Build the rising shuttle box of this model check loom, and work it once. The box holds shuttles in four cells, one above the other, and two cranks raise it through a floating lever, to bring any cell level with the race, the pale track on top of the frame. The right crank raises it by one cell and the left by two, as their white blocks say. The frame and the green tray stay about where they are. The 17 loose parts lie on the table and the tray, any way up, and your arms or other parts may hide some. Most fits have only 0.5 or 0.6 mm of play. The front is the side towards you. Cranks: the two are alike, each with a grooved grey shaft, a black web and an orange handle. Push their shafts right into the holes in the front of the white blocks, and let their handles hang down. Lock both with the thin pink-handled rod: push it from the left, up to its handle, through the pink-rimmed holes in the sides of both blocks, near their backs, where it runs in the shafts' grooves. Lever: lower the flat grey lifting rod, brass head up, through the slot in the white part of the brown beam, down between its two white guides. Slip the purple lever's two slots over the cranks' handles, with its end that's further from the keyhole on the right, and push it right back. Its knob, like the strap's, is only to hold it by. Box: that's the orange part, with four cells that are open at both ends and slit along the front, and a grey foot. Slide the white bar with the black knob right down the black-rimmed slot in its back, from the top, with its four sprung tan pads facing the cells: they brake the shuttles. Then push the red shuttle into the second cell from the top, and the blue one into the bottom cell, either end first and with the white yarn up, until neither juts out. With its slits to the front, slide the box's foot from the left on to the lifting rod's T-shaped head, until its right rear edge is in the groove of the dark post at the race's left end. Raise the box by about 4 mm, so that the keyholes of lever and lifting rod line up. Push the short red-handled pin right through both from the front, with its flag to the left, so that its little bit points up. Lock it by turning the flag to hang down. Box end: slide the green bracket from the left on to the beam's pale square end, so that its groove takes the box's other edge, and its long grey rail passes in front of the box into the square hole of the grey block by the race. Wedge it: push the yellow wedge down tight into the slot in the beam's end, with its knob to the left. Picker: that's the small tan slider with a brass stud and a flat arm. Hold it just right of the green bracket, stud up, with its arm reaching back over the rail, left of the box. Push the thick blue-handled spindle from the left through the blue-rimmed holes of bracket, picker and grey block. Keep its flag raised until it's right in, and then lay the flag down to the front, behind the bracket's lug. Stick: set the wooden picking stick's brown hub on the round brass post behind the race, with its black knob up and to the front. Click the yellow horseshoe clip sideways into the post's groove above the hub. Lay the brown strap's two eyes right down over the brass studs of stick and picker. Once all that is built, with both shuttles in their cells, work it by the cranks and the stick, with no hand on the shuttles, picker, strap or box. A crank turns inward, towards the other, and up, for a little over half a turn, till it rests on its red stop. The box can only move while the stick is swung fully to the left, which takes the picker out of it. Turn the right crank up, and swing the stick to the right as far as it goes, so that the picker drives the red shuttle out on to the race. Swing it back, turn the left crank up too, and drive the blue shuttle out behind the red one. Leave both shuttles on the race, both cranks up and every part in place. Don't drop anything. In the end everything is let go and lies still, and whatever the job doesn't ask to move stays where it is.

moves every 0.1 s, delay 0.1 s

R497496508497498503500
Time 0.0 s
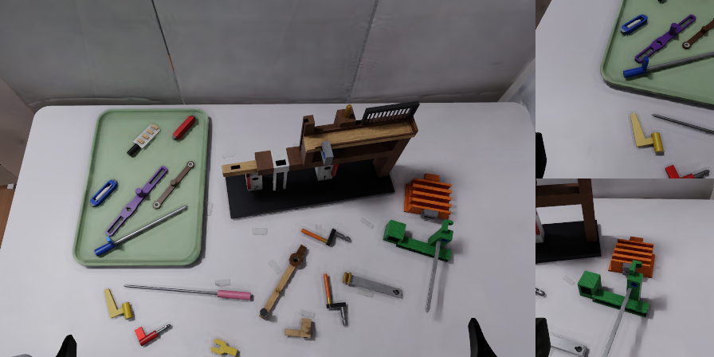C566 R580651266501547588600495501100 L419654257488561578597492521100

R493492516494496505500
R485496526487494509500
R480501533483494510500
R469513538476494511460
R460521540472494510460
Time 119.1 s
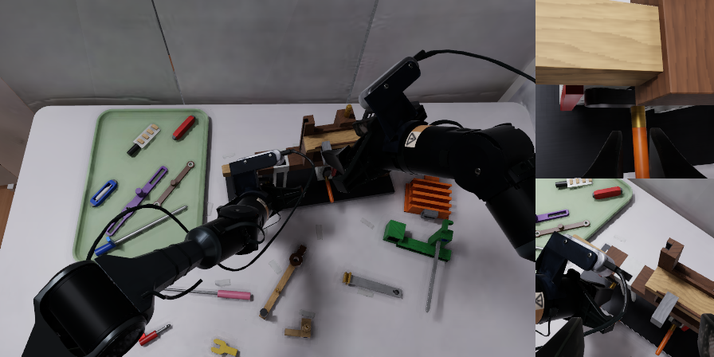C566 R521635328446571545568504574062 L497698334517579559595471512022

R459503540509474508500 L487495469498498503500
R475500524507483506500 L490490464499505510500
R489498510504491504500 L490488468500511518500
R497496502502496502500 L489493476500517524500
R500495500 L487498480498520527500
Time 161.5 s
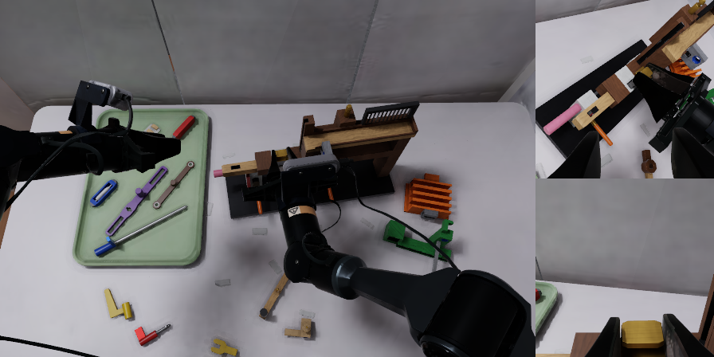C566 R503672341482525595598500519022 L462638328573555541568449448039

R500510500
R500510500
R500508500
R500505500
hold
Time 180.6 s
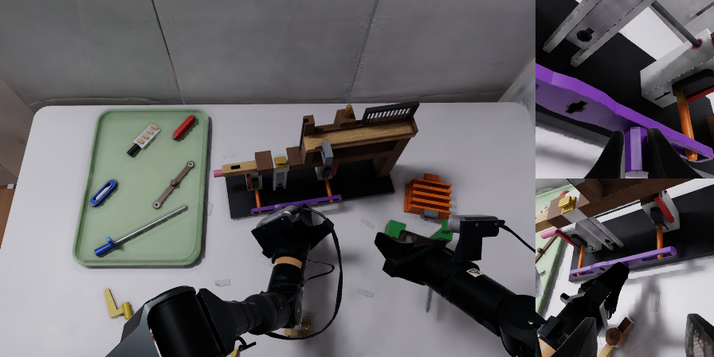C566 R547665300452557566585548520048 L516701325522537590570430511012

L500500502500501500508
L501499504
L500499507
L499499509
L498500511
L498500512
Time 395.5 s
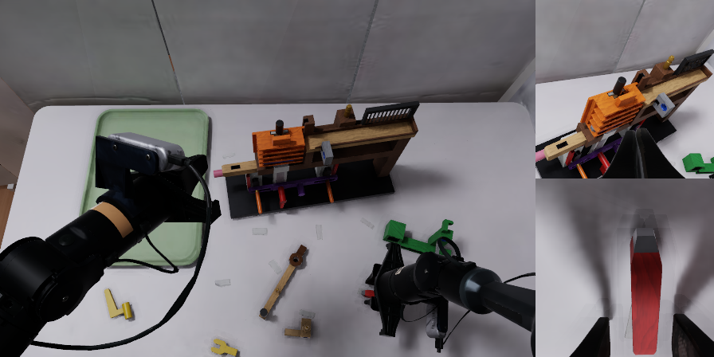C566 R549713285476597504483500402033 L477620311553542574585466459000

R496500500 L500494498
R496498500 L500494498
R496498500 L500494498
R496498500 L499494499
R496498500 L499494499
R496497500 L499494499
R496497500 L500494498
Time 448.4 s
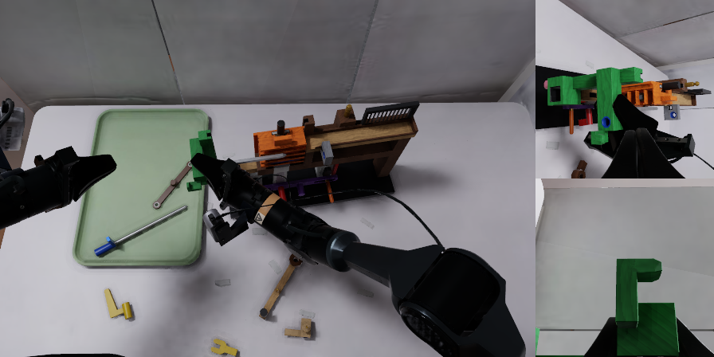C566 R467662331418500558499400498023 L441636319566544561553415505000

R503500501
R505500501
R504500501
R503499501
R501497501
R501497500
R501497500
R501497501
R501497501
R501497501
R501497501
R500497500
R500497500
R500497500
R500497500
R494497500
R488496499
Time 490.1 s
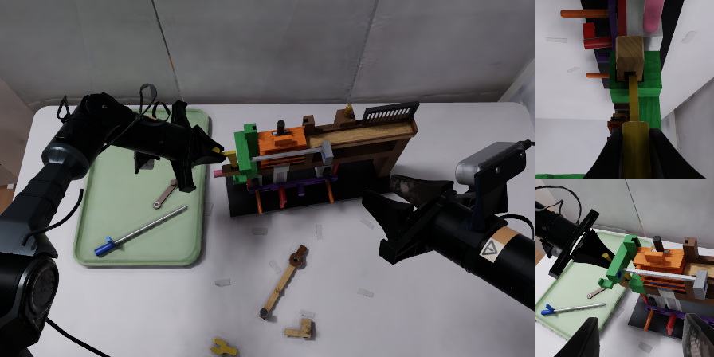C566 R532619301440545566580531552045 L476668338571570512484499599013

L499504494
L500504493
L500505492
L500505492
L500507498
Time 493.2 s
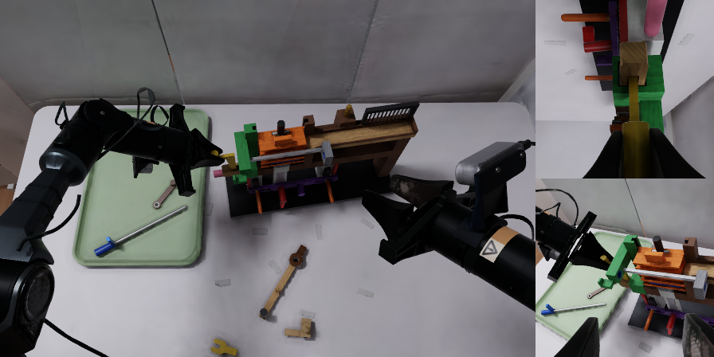C566 R532619301440545566580531552045 L476669337570570514482497598013

L499502490
L499504489
L500505496497502501490
L502507502497502501490
L502506502497502501490
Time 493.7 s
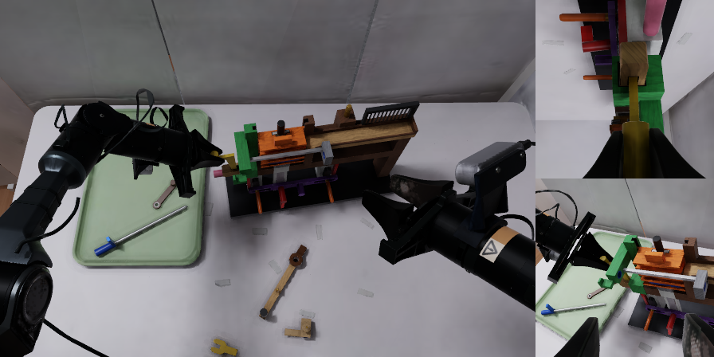C566 R532619301440545566580531552045 L476669337570570515482497598013

L500503500
L500498500
L500497499
L500497499
L500497499
L500497499
L500496499
L500497499
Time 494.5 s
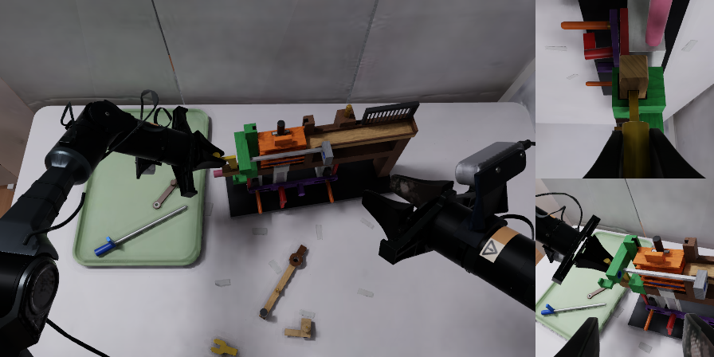C566 R532619301440545566580531552045 L476672337570570513483499599013

L499497499
L499497499
L500497499
L500497499
L500501499500501500505
L500505498
L501507499
L501509499
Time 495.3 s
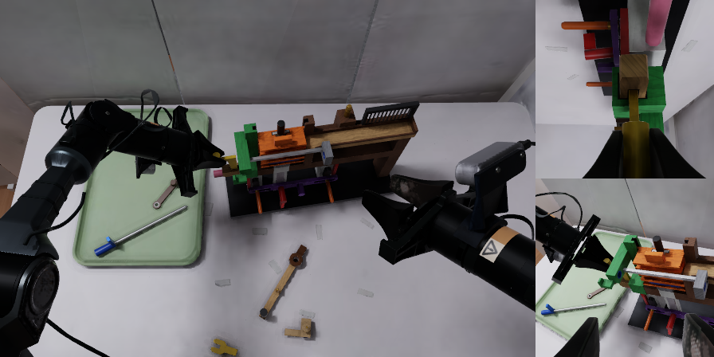C566 R532619301440545566580531552045 L476672337570571512484499599013

L501511499
L502512499
L502521499
L503526499
L503528498
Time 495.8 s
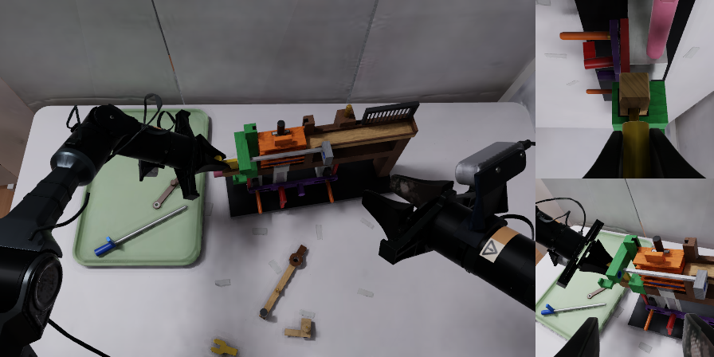C566 R532619301440545566580531552045 L477676338570570512484499599013

L502524498
L502523497
L502522497
L501510497
L499498498
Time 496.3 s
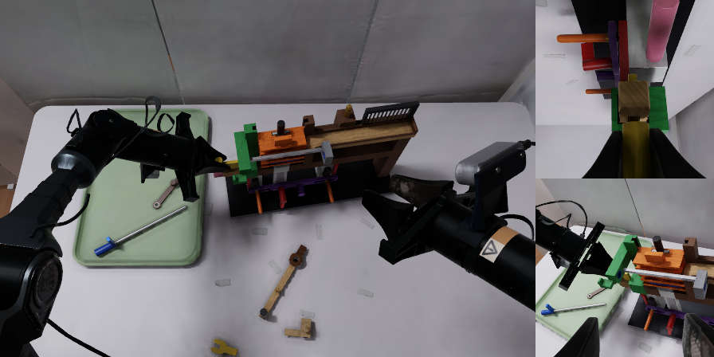C566 R532619301440545566580531552045 L477676338572569513485497599014

L500499499
hold
hold
hold
hold
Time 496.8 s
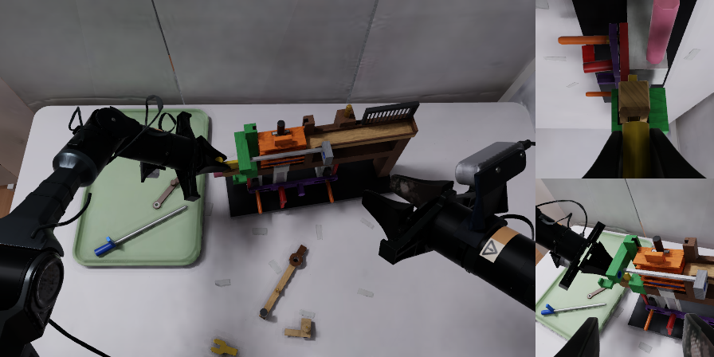C566 R532619301440545566580531552045 L477676338570570512484498599014

L499500499500500500526
L499500499500500500526
L500500500500500500515
hold
hold
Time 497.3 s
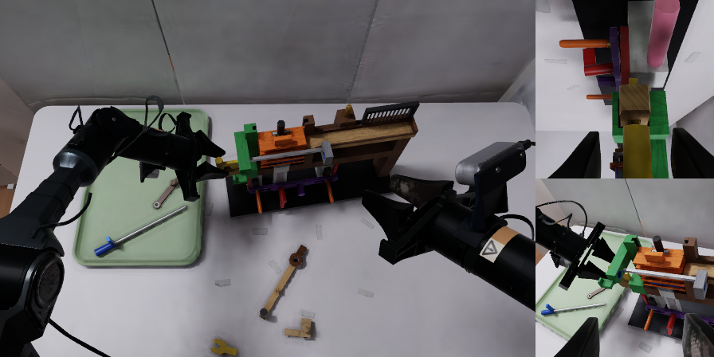C566 R532619301440545566580531552045 L476677338569571512485499599038

hold
L501498500
L486492498
L471485497502501500500
L475475477505508503500
L486467457509515508500
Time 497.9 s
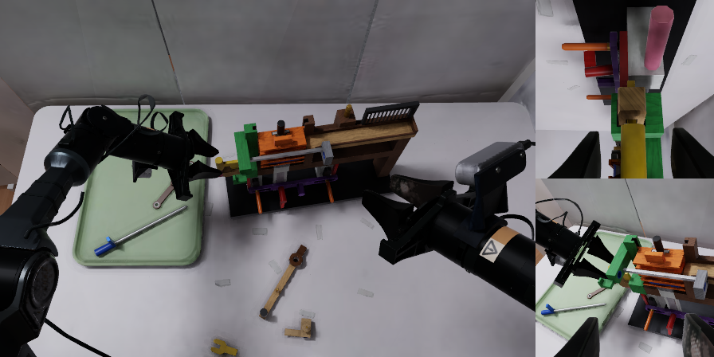C566 R532619301440545566580531552045 L472675337569571512484498599038

L507470442511523511500
L521476437512527513500
L532490440512530513500
L536501444511531513500
L538508449510532512500
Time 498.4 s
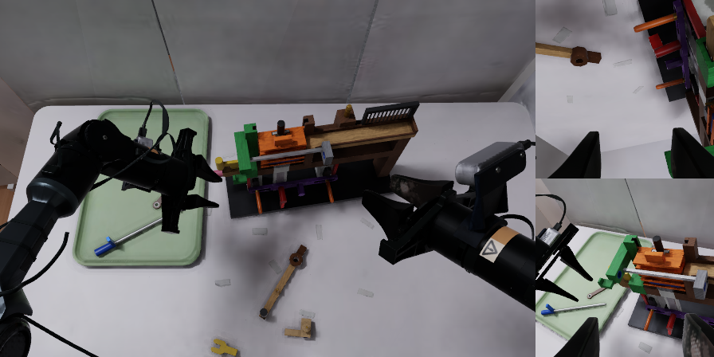C566 R532619301440545566580531552045 L477665316559580503517484597038

L537510452511533512500
L536510453512533511500
L535510453513533511500
L532509454513533509500
L531509456514533508500
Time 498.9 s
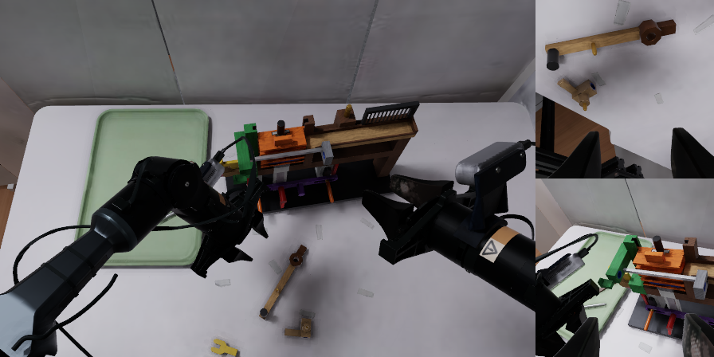C566 R532619301440545566580531552045 L494669295542590489562480576038

L529508456515533507500
L528508457515533507500
L527510458515533506500
L526511459515533506500
L527520466515533507500
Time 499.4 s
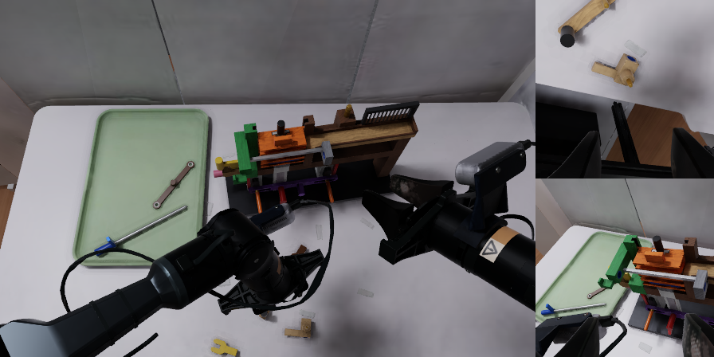C566 R532619301440545566580531552045 L506673276525596489592480535038

L528528473515532509500
L524545492512525511500
L519557508510518512500
L512555514507512510500
L508547514505509508500
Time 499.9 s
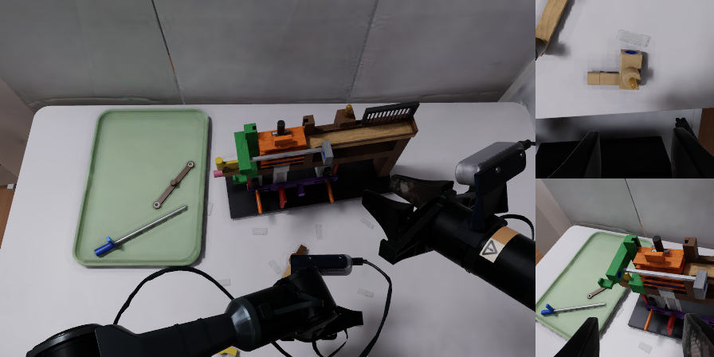C566 R532619301440545566580531552045 L515690268506600497600494498038

L507534508503506504500
L507526504502504500500
L506514502502503498500
L505506501501503498500
L502502499
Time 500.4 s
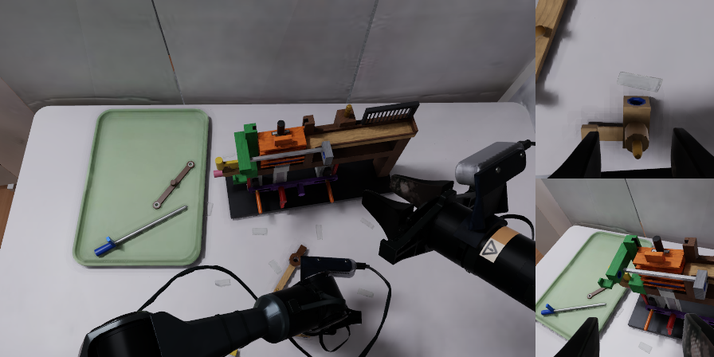C566 R532619301440545566580531552045 L517703272500600500600500493038

L501501499
hold
hold
hold
hold
hold
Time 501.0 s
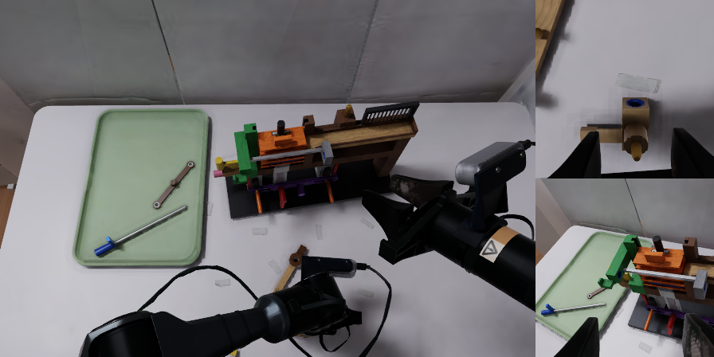C566 R532619301440545566580531552045 L517703272500600500600500492038

hold
hold
hold
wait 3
L500511499
L500522499501501500500
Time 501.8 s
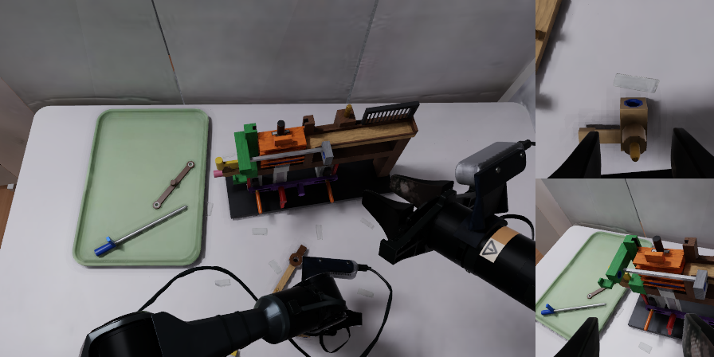C566 R532619301440545566580531552045 L517704272500600500600500491038

L500526499
L500525500
L500517501
L501511501
L501506501
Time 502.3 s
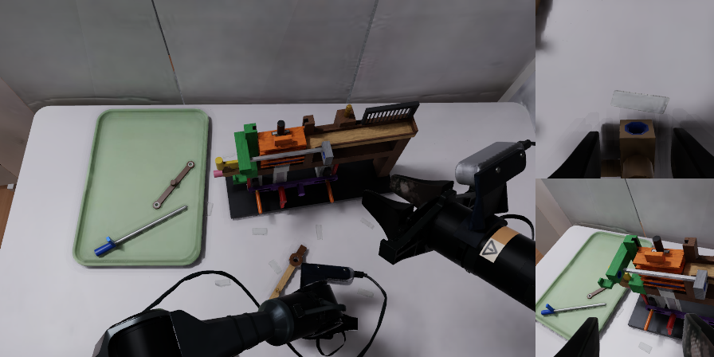C566 R532619301440545566580531552045 L517712271500600501599500490038

L500503501
hold
hold
hold
L499500501500500501461
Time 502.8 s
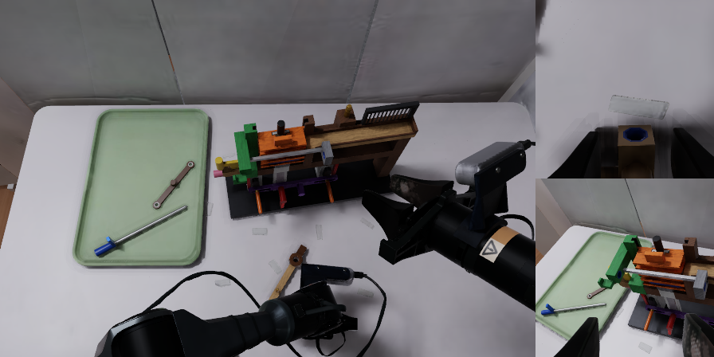C566 R532619301440545566580531552045 L517713271501600501599499490038

L500500501500500501461
L500500500500500500477
L500500500500500500484
L500500500500500500484
L500500500500499500484
L498481504
L496463508500500499490
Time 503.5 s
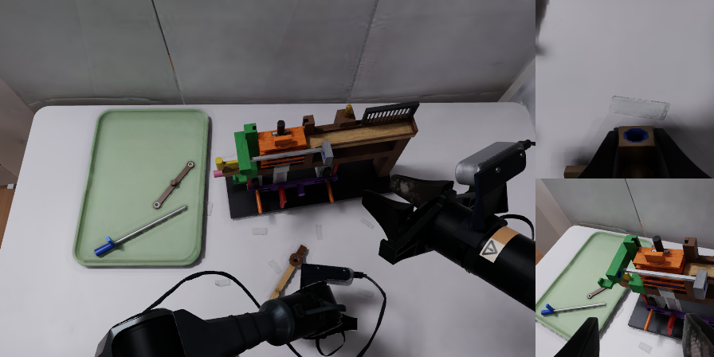C566 R532619301440545566580531552045 L517713271501600501599499489018

L476456519501505498490
L457456529501510498490
L438467533502514499490
L428476530502516500490
L424486526502517501490
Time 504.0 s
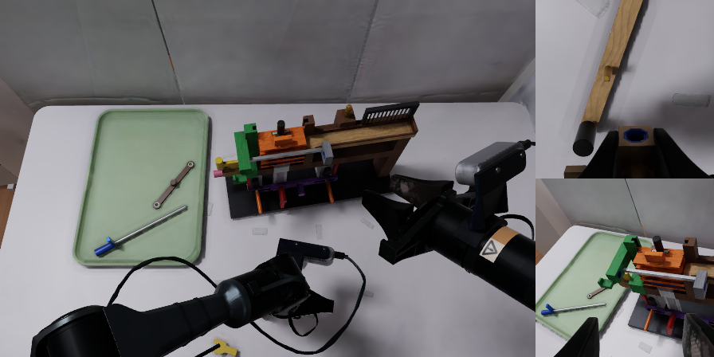C566 R532619301440545566580531552045 L502699279503600503598498478018

L424492526502517500490
L424499522502517500490
L424504518502517501490
L423507509501516501490
L423509503500516501490
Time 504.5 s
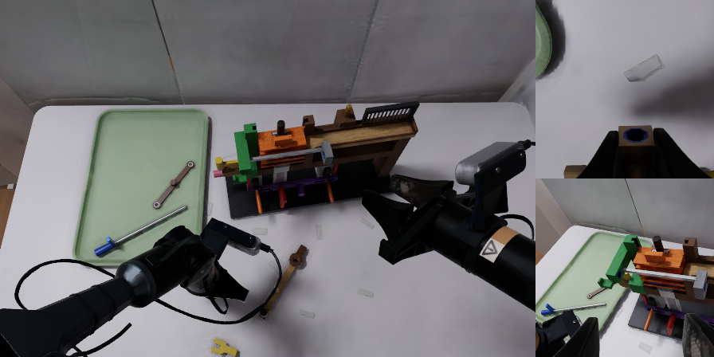C566 R532619301440545566580531552045 L469698287501600502590500457018

L426511493500517501490
L430513486500517501490
L446517483500514501490
L460519485500511500490
L479521492501506500490
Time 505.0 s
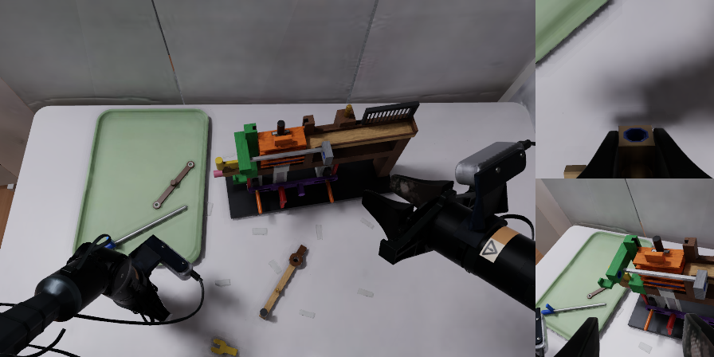C566 R532619301440545566580531552045 L440704281500600499579500438018

L490521498501503499490
L497514501
L499507501
L499502501
hold
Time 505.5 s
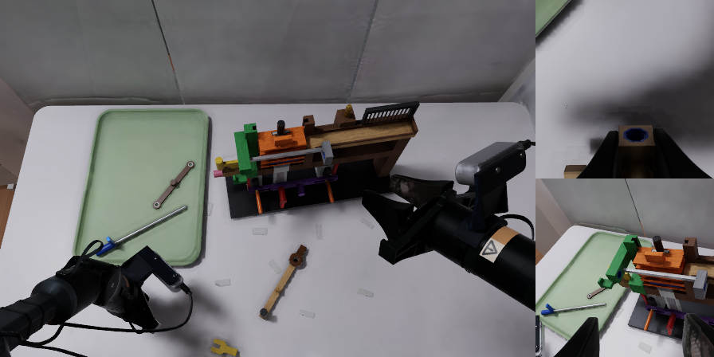C566 R532619301440545566580531552045 L436710279500600501575500434018

hold
hold
hold
hold
hold
L501504500
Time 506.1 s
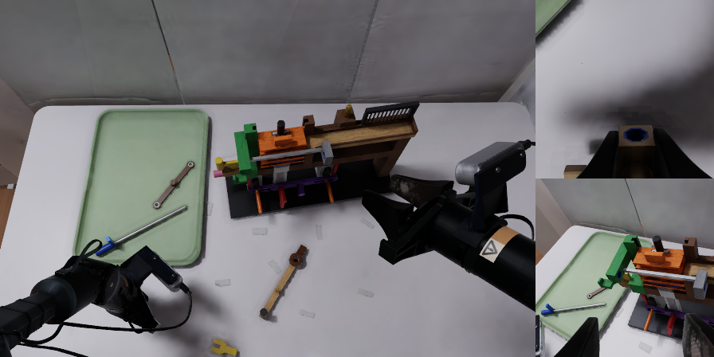C566 R532619301440545566580531552045 L436710279500600500576500435018

L500506500
L500507500
L500507500
L500508500
L500507500
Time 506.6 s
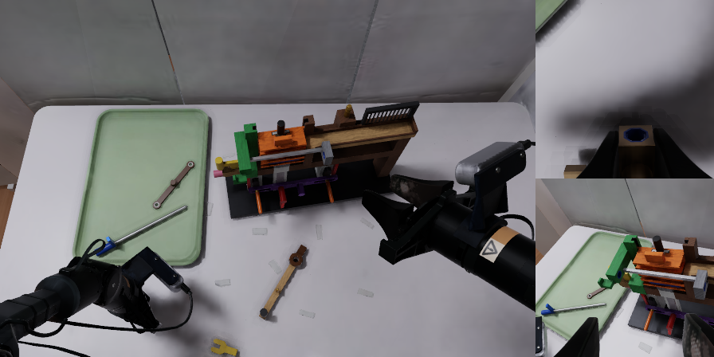C566 R532619301440545566580531552045 L436713279500600500576500435018

L500504500
hold
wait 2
L500501500501500500514
L500501500501501500513
L500501500501500500509
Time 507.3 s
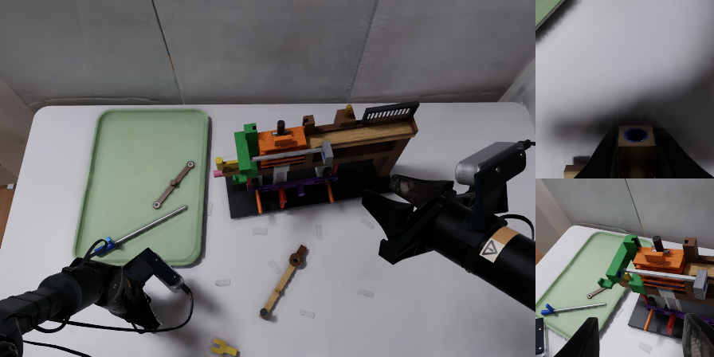C566 R532619301440545566580531552045 L436714279501600500576500435024

hold
hold
hold
L508488508
L517476517500499500500
L525461530505497497500
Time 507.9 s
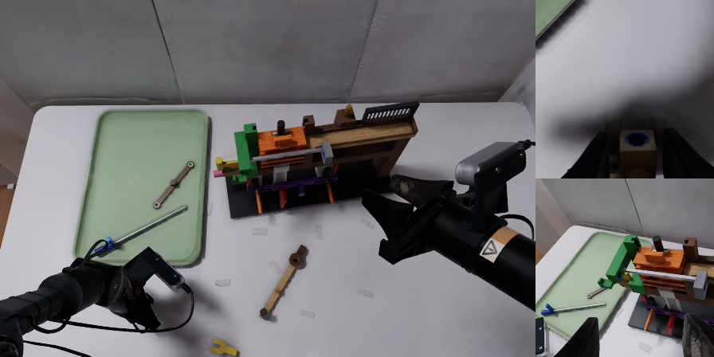C566 R532619301440545566580531552045 L437713281501600501576500435029

L529452537510496495500
L530446538514494492500
L530442537516494490500
R494491507507499499500 L530437533517493488500
R488481515513499499500 L531433530517493487500
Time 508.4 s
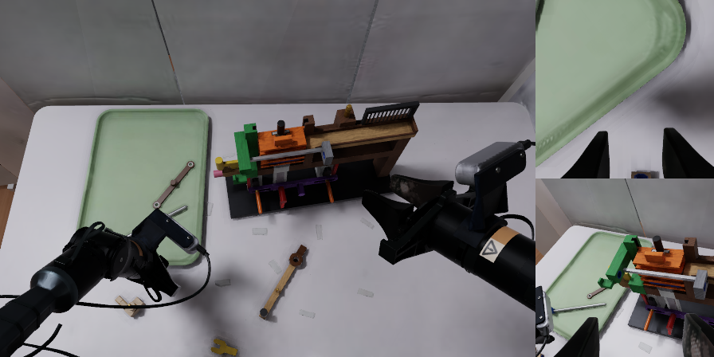C566 R531619301439544566580530553045 L448694296508598519579505439029

R474486533517499497492 L530429523516494485500
R464496547518499495492 L529426519516494484500
R453508549518497494500 L527423512515495484500
R446518546516495493500 L526421507515496483500
R440521534516492495500 L523420500514497482500
